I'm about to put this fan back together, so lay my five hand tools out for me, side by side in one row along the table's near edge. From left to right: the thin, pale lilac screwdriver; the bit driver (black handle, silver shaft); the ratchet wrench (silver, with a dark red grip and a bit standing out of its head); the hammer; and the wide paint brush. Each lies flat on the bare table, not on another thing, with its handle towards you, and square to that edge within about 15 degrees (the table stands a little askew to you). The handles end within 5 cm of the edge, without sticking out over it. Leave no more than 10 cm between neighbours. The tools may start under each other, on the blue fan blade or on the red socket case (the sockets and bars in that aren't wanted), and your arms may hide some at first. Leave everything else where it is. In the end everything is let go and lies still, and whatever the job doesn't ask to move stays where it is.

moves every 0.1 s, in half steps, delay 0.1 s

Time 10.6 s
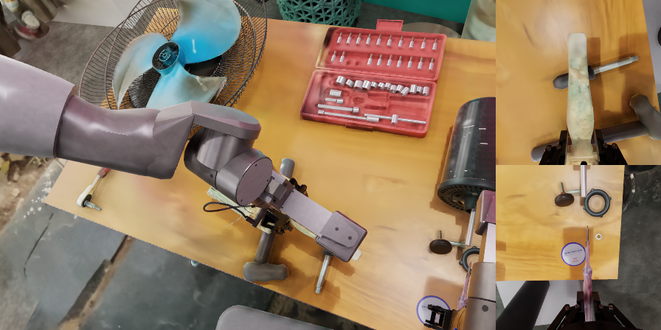C560 R527651256502600507592500462010e572560191 L479660299511599504427510432034e406545301

L558504490505578496490e531516492
L560504490503578497490e522536497
L564508482497576497490
L568508483499578496490
L563514489499576498490e543554483
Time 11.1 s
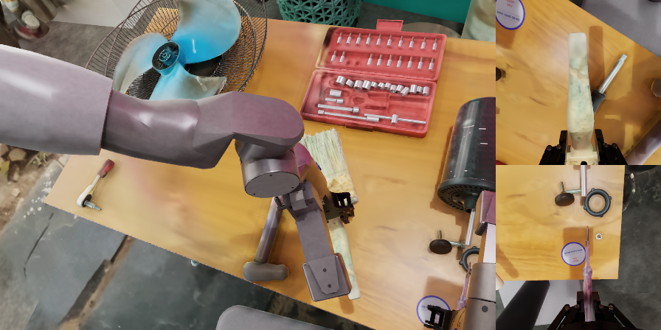C560 R527651255502600507592500462010e572560191 L495660296515599495401515498034e416550298

L560520492499572498490e538580482
L551536488495548497490
L538546488495532497490
L517550488496514499490
L510546484493500498490
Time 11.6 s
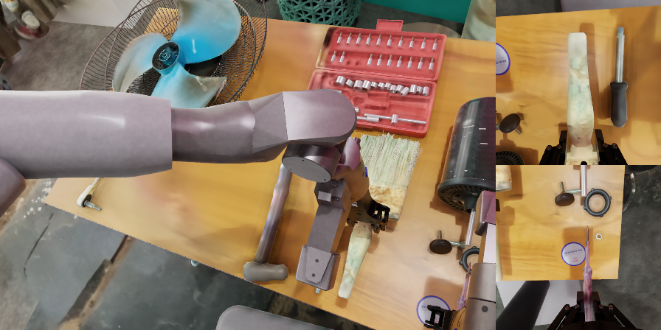C560 R527651255502600507592500462010e572560191 L504667296513599490409515539034e422566294

L503530489
L501516491
L501506496500500500514
L501504496500500500514
L499502498501502502512
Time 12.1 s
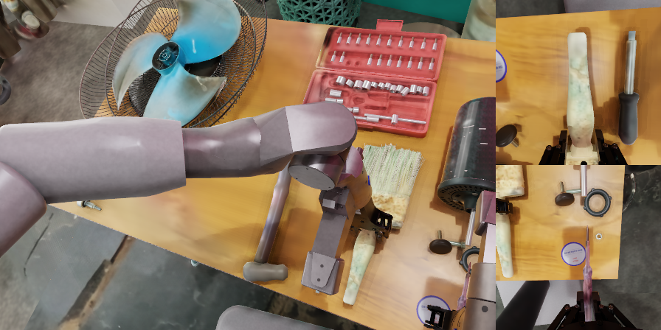C560 R527651255502600507593500462010e572560191 L505672294514598488409517538040e422575291

hold
L501502496
L499502496
hold
hold
